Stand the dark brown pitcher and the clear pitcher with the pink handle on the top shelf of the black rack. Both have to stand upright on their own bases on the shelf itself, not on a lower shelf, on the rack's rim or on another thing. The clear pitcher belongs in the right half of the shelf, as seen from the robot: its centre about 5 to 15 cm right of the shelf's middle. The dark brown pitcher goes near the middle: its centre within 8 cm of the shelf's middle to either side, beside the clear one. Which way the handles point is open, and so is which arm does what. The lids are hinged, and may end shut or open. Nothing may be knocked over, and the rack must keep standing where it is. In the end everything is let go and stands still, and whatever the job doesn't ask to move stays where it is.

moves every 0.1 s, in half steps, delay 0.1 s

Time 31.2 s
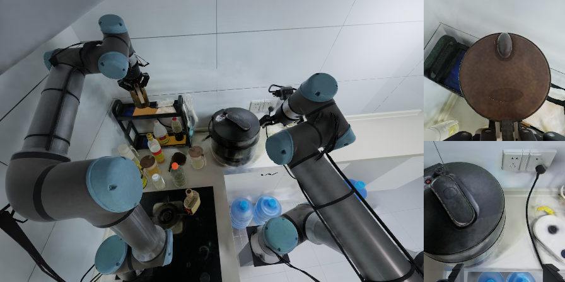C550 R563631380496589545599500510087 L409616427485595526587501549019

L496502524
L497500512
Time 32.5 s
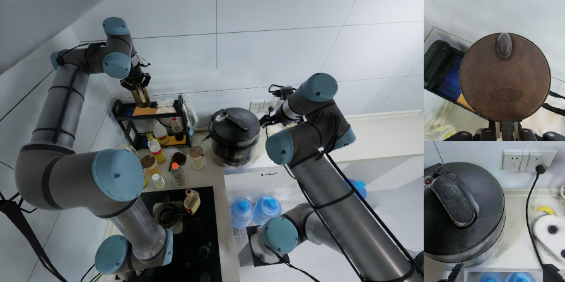C550 R563631380496589545599500510087 L409621430486596524587501549019

L500558497
L502552499
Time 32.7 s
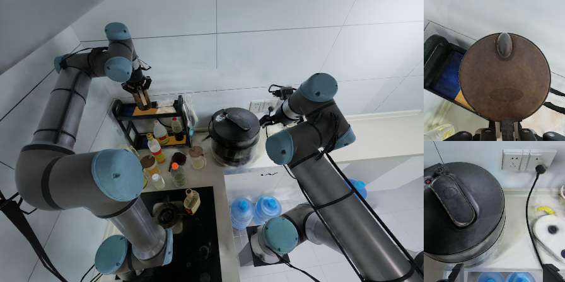C550 R563631380496589545599500510087 L409625430486596524587500549019

L502542499
L502532499
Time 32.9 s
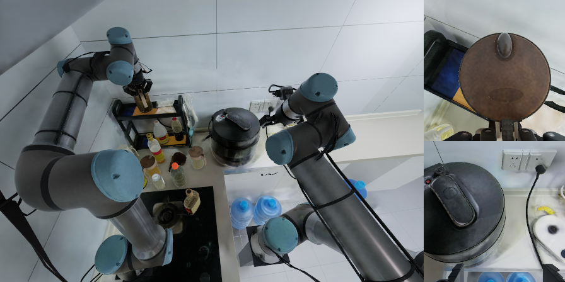C550 R563631380496589545599500510087 L409628430486596523587500549019

L500524497
L500516497
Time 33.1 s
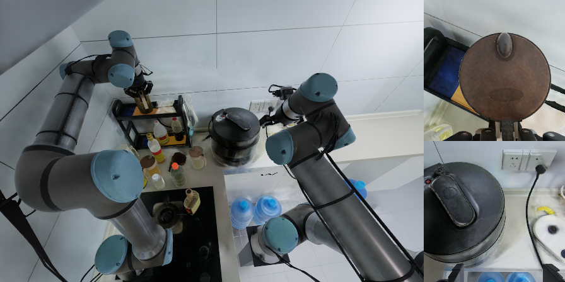C550 R563631380496589545599500510087 L409630430486596523587500549019

L500510497
L500506497
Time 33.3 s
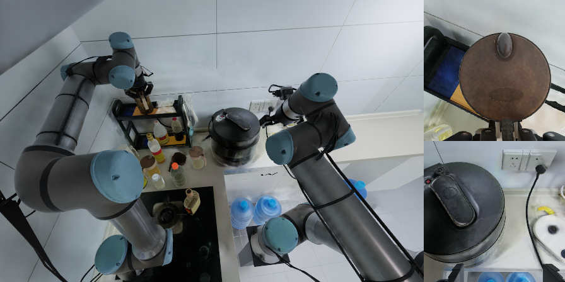C550 R563631380496589545599500510087 L409631430486596524587500549019

L500506497
L500506497
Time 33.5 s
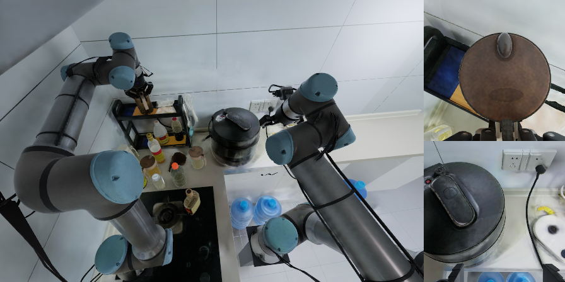C550 R563631380496589545599500510087 L409631430486596524587500549019

L500506500
L500506500
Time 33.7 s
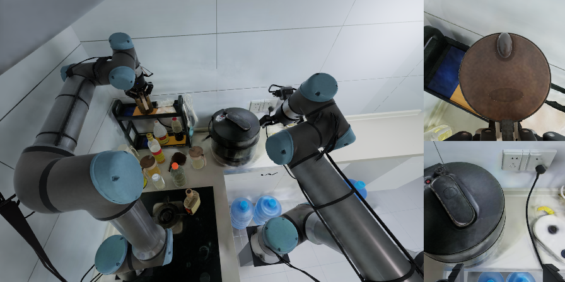C550 R563631380496589545599500510087 L409631430486596524587500549019

L500504500
L500504500
L500504500500500500530
L500504500500500500530
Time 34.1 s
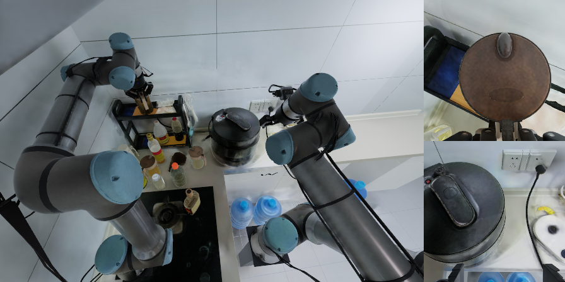C550 R563631380496589545599500510087 L409631430486596524587500549019

L500504500500500500530
L500504500500500500530
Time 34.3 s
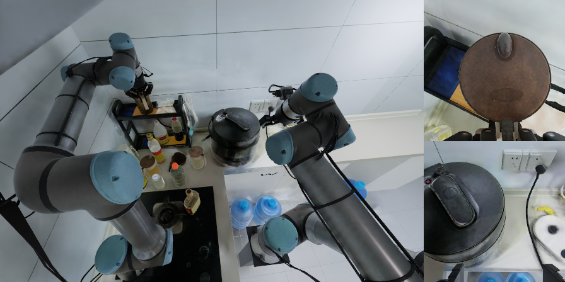C550 R563631380496589545599500510087 L409631430486596524587500549021

L500504497500500500527
L500500500500500500511
